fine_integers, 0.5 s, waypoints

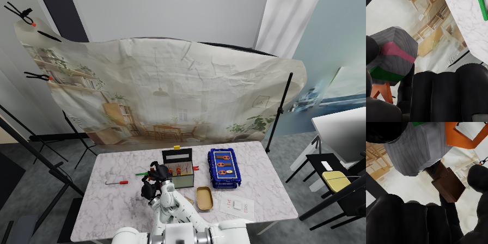R 441 170 354, 30 95 -10, -95 30 1, 28, tips -17 -137 197, -5 -169 191, -30 -137 94, -13 -136 82, 2 -128 80. L 418 167 268, 92 -39 -9, 38 92 -8, 42, tips -39 139 190, -29 184 186, -29 139 86, -18 136 76, 1 131 70. Camera -122 -17 1337, 70 -4 -71, -8 -100 -2
44061,17008,35376,-10356,14315,9515,2816,-1660,-13748,19728,-528,-16854,19099,-2971,-13722,9425,-1331,-13628,8242,189,-12826,8014,41840,16721,26807,2697,16474,-3629,4151,-3902,13944,19012,-2931,18438,18580,-2900,13912,8568,-1803,13627,7589,87,13058,6969

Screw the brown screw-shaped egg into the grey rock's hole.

44150,15597,38976,-10367,14337,9447,3223,-1660,-13748,19728,-522,-16843,19092,-2972,-13723,9425,-1331,-13628,8241,186,-12828,8011,41656,16937,25407,2663,16524,-3630,2148,-3966,13930,19013,-2959,18476,18593,-2901,13912,8568,-1803,13627,7589,91,13054,6974
